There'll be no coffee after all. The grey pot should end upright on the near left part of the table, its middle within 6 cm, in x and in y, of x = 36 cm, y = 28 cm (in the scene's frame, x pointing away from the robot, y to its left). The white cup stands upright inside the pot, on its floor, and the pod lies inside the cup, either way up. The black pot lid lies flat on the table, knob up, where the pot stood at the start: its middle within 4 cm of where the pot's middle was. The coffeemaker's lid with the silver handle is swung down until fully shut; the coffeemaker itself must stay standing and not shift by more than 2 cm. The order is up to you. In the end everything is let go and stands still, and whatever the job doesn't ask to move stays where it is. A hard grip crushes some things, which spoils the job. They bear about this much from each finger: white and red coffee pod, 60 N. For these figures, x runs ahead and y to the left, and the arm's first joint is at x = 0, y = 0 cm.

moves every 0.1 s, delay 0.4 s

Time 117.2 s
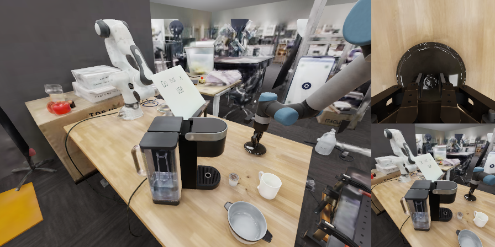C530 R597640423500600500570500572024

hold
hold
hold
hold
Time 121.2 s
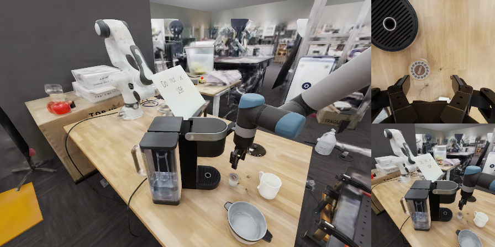C530 R551621368500600500570500572065

hold
hold
hold
hold
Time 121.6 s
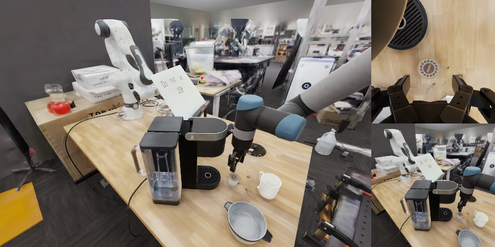C530 R550621365500600500570500572065

hold
hold
R499509500
R498518499
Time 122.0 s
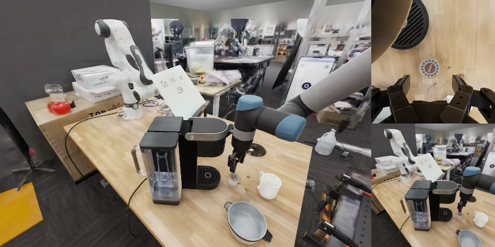C530 R550621365500600500569500572065

R497530499
R497540498
R498541498
R500539498
R501532498
R501527498
R501519498
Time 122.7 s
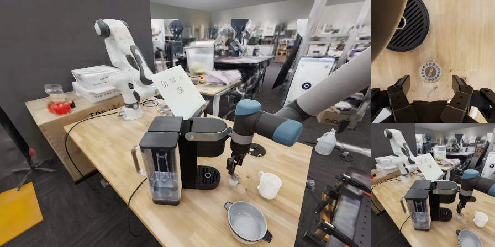C530 R549628365500600500569500572065

R502513498
R502509498
R502506498
R502504498
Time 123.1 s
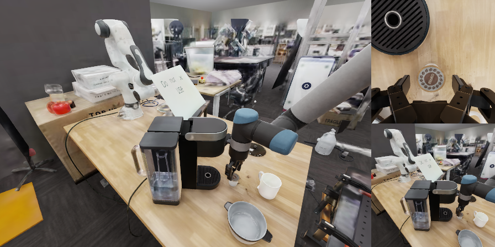C530 R548634365500600501569500572065

R502504498
R502503498
R501503499
hold
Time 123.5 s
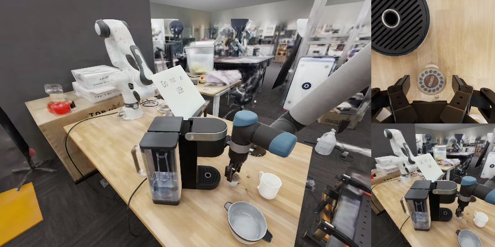C530 R548636365500600501569500572065

hold
hold
hold
hold
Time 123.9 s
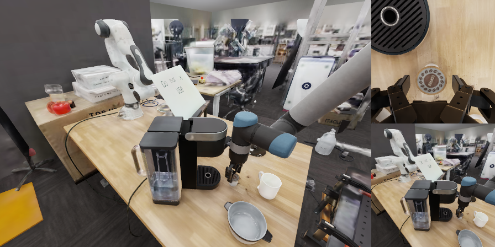C530 R549637364500600500569500572065

hold
R500499501500500500460
R500499501500500500460
R500499501500500500460
hold
R500499500500500500460
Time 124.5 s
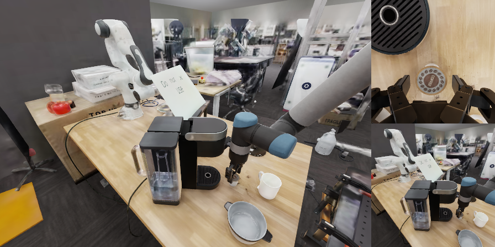C530 R549637364500600500569500572065

R500499500500500500463
R499499500500500500465
R499499500500500500465
R504492501500501500465
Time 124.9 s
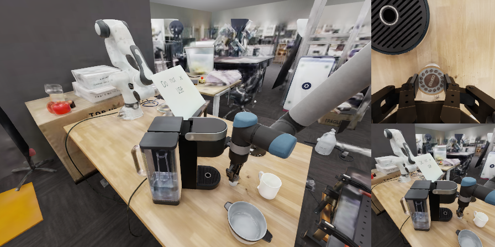C530 R549637364500600500569500572035

R508486501500502500490
R516469500500506500490
R522454499500509500490
R526442496500513500490
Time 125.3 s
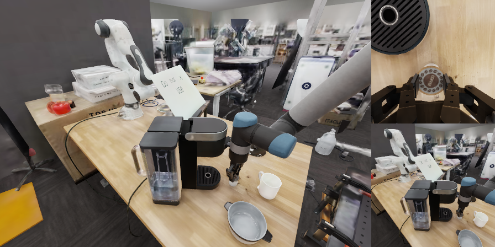C530 R549637364500600500569500572035

R527435494500516500490
R539440484500518500490
R550447476500521500490
R561460467500521500490
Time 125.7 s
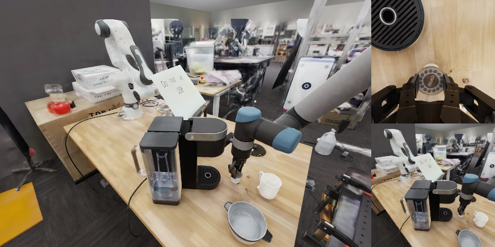C530 R552629365500600500573500568035

R568472462500521500490
R566483462500518500490
R562490464500515500490
R550495471500511500490
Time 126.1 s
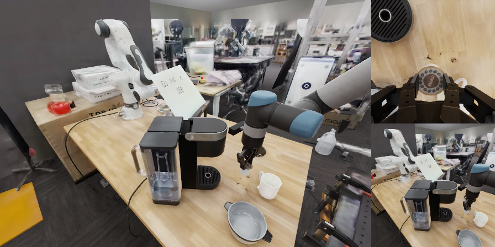C530 R562614361500600500583500556035

R540498476500508500490
R526500484500505500490
R516501490500503500490
R509501494
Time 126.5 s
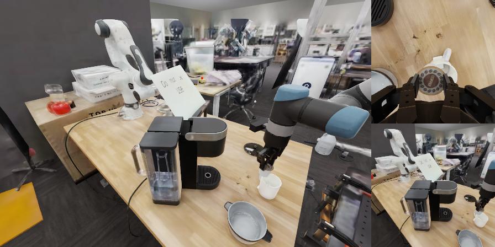C530 R577609353500600500590500544035

R505501497
R502501498
hold
hold
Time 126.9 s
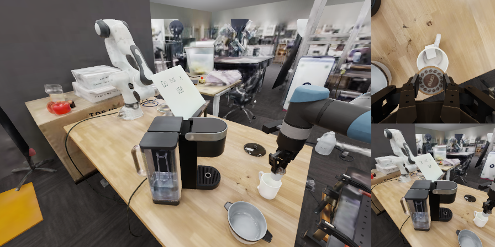C530 R583609349500600500592500540035

hold
hold
hold
R498505505
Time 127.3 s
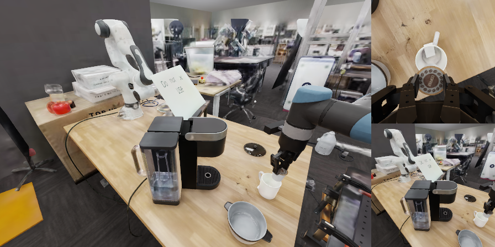C530 R584609349500600500592500540035

R496510509
R495521512
R494531513
R495535511
R497536508
R498532505
R500528502
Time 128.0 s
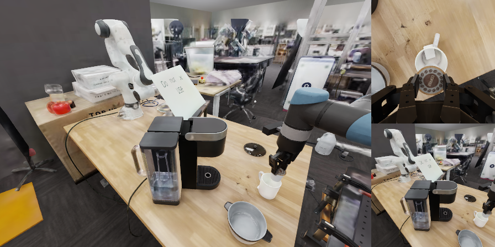C530 R583613351500600500592500540035

R500523501
R501519500
R501513500
R501509500
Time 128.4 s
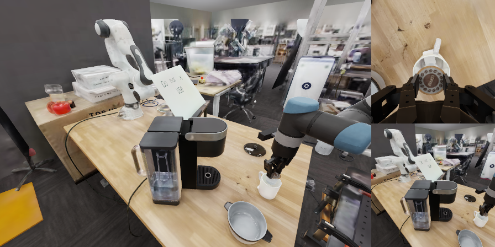C530 R582621352500600501592500540035

R501505500
R501503500
R501502499
hold
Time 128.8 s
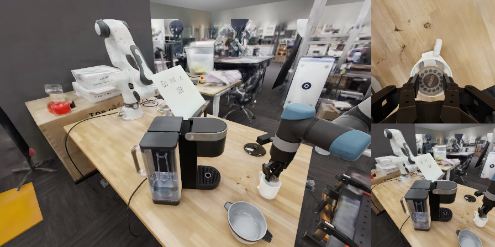C530 R582625353500600501592500540035

hold
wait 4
R500500501500500500540
R500500501500500500540
R500500501500500500540
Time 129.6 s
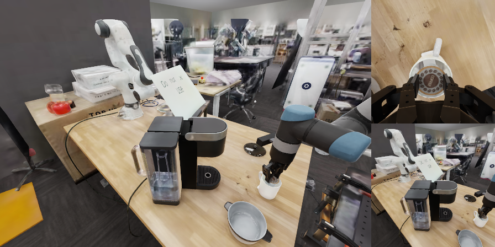C530 R582625352500600500592500540035

R499499500500500500540
R499499500500500500540
R499499500500500500529
R499499500500500500514
